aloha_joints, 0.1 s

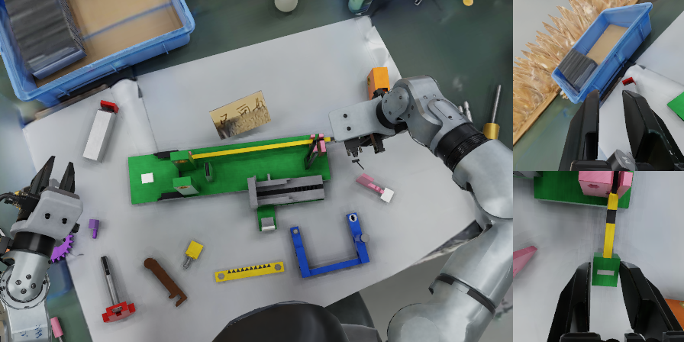R joints -80 -69 85 23 30 5 62, 298 -224 34, 2 27 -96, 100 -9 -1, 23. L joints -10 75 9 -16 -34 16 -22, 352 229 179, 87 -37 -33, -49 -66 -57, 19. Camera 155 4 824, 17 -5 -98, -30 -95 0
[-0.182, 1.317, 0.152, -0.277, -0.600, 0.285, -0.389, 0.24, -1.389, -1.203, 1.488, 0.395, 0.532, 0.094, 1.077, 0.28]

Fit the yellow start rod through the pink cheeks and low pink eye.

[-0.182, 1.317, 0.152, -0.277, -0.600, 0.285, -0.389, 0.23, -1.394, -1.185, 1.486, 0.394, 0.535, 0.116, 1.062, 0.00]
